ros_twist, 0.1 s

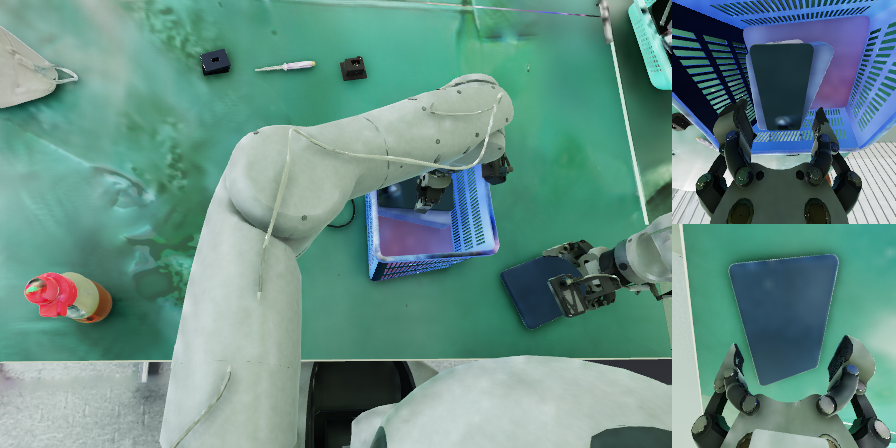R 255 -326 36, -8 25 -97, 94 34 1, 119. L 424 -40 102, -1 0 -100, -100 5 1, 82. Camera 151 195 853, 26 -10 -96, -3 -100 10

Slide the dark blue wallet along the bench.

right_twist: {linear: {x: 0.004, y: 0.003, z: -0.056}, angular: {x: 0.00, y: 0.00, z: 0.00}}
right_gripper: {position: 0.119}
left_twist: {linear: {x: -0.017, y: 0.120, z: 0.179}, angular: {x: -0.10, y: 0.00, z: 0.15}}
left_gripper: {position: 0.082}
